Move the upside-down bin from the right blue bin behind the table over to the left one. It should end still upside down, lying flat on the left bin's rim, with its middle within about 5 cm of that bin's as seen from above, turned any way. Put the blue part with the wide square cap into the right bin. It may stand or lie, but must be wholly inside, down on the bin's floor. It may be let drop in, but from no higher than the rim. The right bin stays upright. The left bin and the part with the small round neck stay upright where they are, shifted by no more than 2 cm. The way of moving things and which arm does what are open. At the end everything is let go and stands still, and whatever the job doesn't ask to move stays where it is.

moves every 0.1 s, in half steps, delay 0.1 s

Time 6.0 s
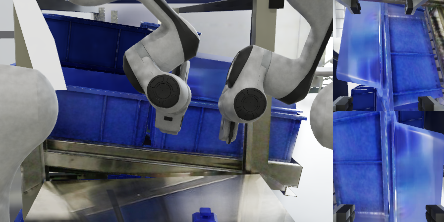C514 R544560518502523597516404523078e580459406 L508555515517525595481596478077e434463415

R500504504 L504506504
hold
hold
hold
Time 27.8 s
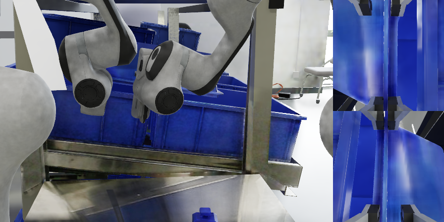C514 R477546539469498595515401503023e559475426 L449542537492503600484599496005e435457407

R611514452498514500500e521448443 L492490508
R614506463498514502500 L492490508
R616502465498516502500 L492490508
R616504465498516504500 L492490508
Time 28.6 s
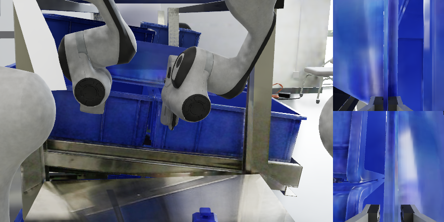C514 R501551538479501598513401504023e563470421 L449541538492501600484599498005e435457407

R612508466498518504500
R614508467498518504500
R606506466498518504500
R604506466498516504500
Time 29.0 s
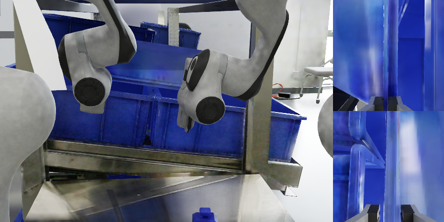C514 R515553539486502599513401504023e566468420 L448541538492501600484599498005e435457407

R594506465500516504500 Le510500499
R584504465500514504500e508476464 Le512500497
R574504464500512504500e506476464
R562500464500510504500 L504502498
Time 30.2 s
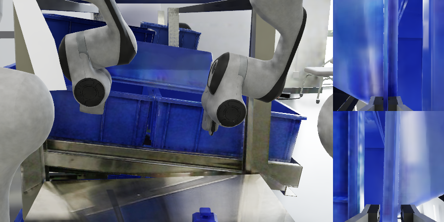C514 R533556540496503600513401504023e569466419 L448541537492501600484599497005e436457407

R528496464500506506500
R524496461500504504500
R522496461502504504500
R522496461502504504500
R522496463502504504500
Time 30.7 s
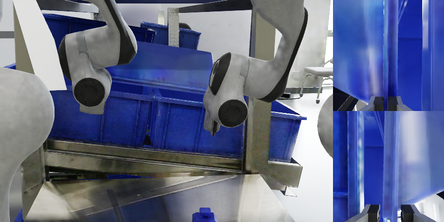C514 R535556540497503600514401504023e569466418 L448541537492501600484599497005e436457407

R520498465
R516504469
R511510477
R507512486
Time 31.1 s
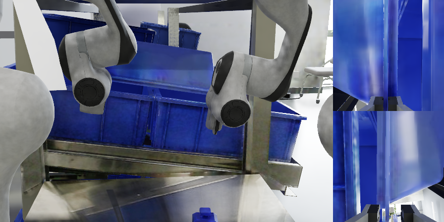C514 R537554536498502600515401502023e569464416 L448541537492501600484599497005e436457407

R502510496
R500508502
R498504506
R496502506
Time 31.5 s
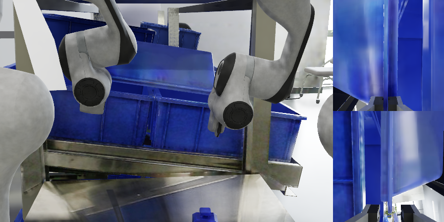C514 R537555534498503600515401503023e570464415 L448541537492501600484599497005e436457407

R496502506
R496502506
R496502506
R496502506
R498502506
R498502508
R500504508
R498504506
R498504504
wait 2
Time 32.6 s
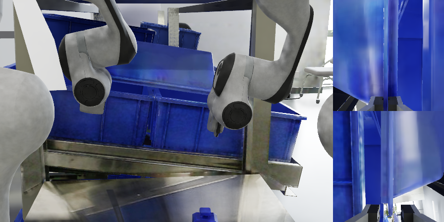C514 R537555535498503600516401503023e570464415 L448541537492501600484599497005e436457407

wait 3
R500500504
R498500508
R495500514
R493500516
R495502522
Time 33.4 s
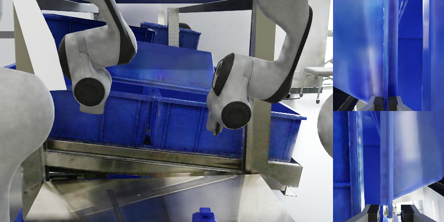C514 R537555536498502600516401502023e569465416 L448541537492501600484599497005e436457407

R495504524
R497504520
R499506520
R499506520
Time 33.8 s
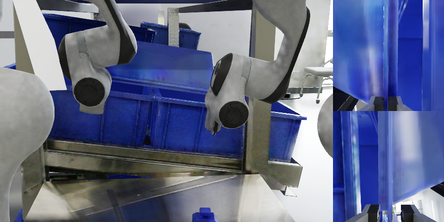C514 R536555539498501600516401501023e569466418 L448541537492501600484599497005e436457407

R499504520
R499504518
R499504518
R499504514
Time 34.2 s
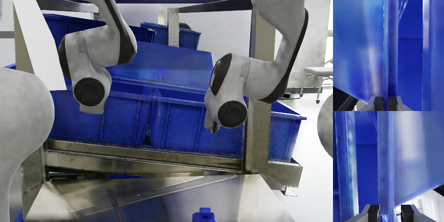C514 R536555541499501600517401501023e569467419 L448541537492501600484599497005e436457407

R499504510
R500504506e490502499
R500504504e490500497
R498502502
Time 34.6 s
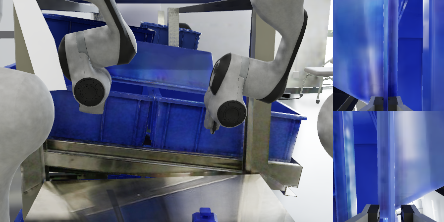C514 R536556543499502600516401502023e569467420 L448541537492501600484599497005e436457407

R496500500
hold
R498498500498498500477
R498498500500498500477
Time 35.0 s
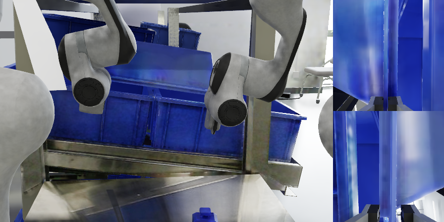C514 R536556543498503600515401503016e568467420 L448541537492501600484599497005e436457407

R500498500500498500490
R500498498500500500492
R500498498500500500492 L504500500
R500498498500500500492
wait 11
L502500500500500500520
L500500500500500500520
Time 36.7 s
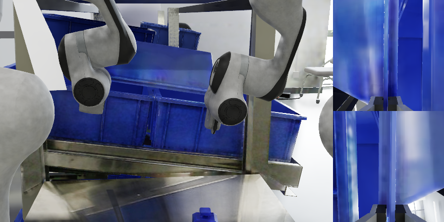C514 R536556543498504600515401504008e568467420 L448541537492502600484599497005e436457407

L501500486500500500519
L499504474
R500496500 L517514457498502500500
R500496500 L535516444
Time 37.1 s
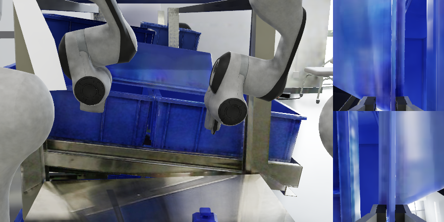C514 R536556543498504600515401504008e568467420 L449540537492501600485599498023e436457406

R500496500 L561518453498506500500
R500494500 L576522466498506500500
R500494500 L569526482498504500500
R500494500 L571530492498504502500
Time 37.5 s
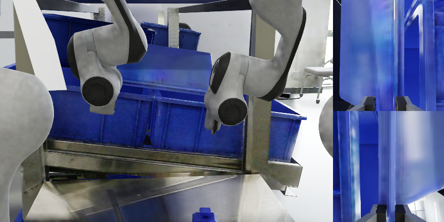C514 R536556543498504600515401504008e568467420 L460540532498502600485599497023e438455403

R500494500 L570536500498504502500
R500494500 L564538506498504502500
R500494500 L569542514498504502500
R500494500 L575546518498504502500
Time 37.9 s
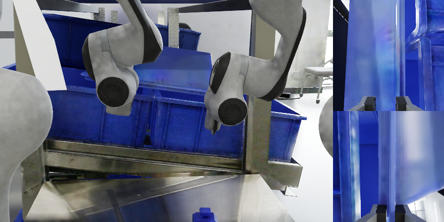C514 R536556543498504600515401504008e568467420 L473541529504503600486599497023e441456404

R500494500 L569546522
R500494500 L575548522498502502500
R500494500 L579550523498504502500
R500496500 L571548522
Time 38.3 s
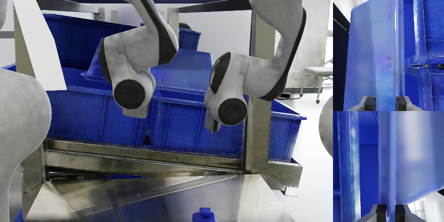C514 R536556543498504600515401504008e568467420 L485543530508504600485599497023e444458406

L567548522498502502500e538538542
L559546523498502502500e536536538
L551544523
L541542522498500504500
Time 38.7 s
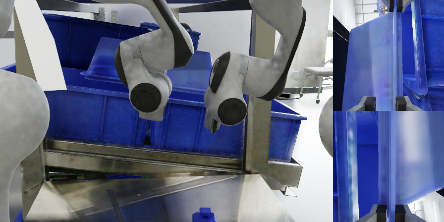C514 R536556543498503600515401504008e568467419 L496545530512504599486599498023e448461409

L529540522
L513538521
L509536519498496504500
L507536518496498502500
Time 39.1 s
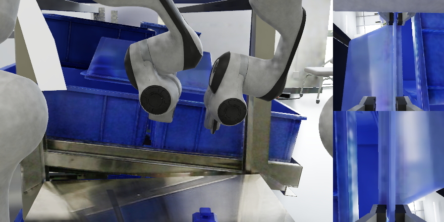C514 R536556543498503600515401504008e568467419 L503546531514504599485599499023e450463411

L507536516
L509536517
L511538515
L513538515496498504500
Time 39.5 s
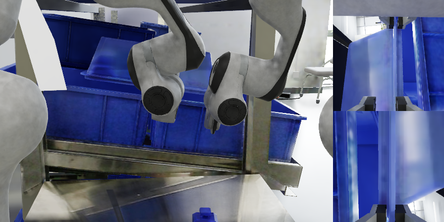C514 R536556543498503600515401504008e568467419 L505546532515503599486599499023e451464412

L507538514496498504500
L501536514496496504500e519520517
L495534514496496504500e517518515
L493534514496496504500
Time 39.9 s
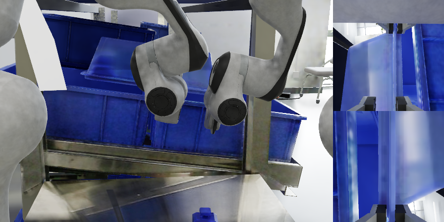C514 R536556542498503600515401504008e568467419 L507547532516503599485599499023e452464413

L491534514496496502500
L491534514494496502500
L491530514496496502500
L495522510
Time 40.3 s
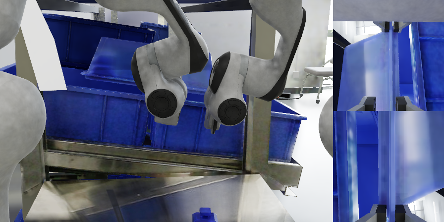C514 R536556542498503600515401504008e568467419 L506549533515504599485599498023e453465413

L500510506
hold
L502494498
L500494498
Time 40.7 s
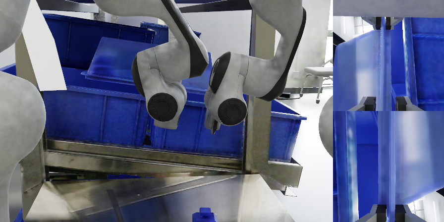C514 R536556543498503600515401504008e568467419 L506552534514505599484599497023e454467415

L498494496
L496496496
L496496496
L496496496
L496496496
L498496496
L498496496
L498498496
L498498496
L496500496
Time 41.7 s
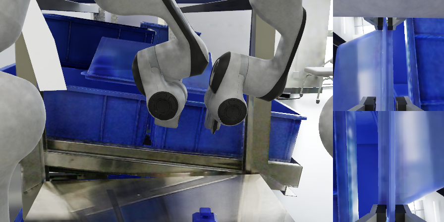C514 R536556543498503600515401504008e568467419 L506551534514505599484599497023e454467415

L496502496
L498502496
hold
hold
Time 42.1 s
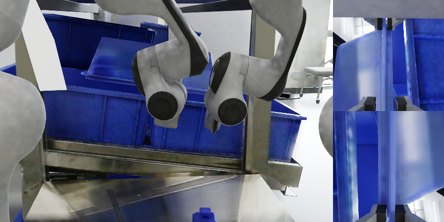C514 R536556543498503600515401504008e568467419 L506551534514505599484599497023e454467414

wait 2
L499498510
L501498518
L502498528
L504500534
L506502534
L508508535
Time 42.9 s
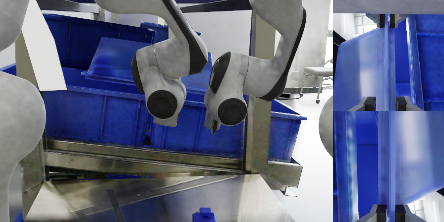C514 R536556543498503600515401504008e568467419 L505550535514504599484599498023e454467414

L510514537
L510516537
L512518539
L512516539
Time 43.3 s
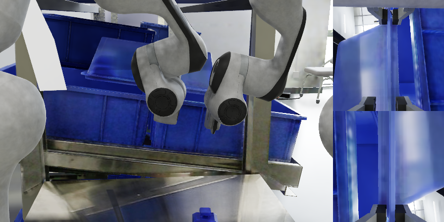C514 R536556543498503600515401504008e568467419 L506549537513504599484599498023e454467415

L510516535e519526519
L510516529e517522517
L511514525
L515514519
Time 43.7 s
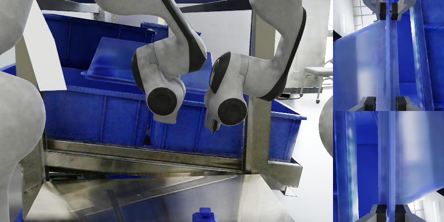C514 R536556543498503600515401504008e568467419 L505550539513505599483599498023e455469416

L515514517
L513514517
L511512515
L507510512
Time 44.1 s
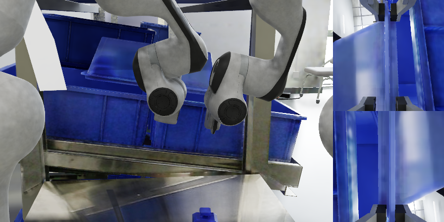C514 R536556543498503600515401504008e568467419 L506551540514505599483599497023e456470417

L504506508
hold
hold
hold
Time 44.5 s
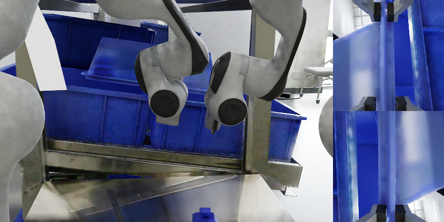C514 R536556543498503600515401504008e568467419 L507552542514505599484599497023e456471418

hold
hold
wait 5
L498498498500500500477
L498498498500500500477
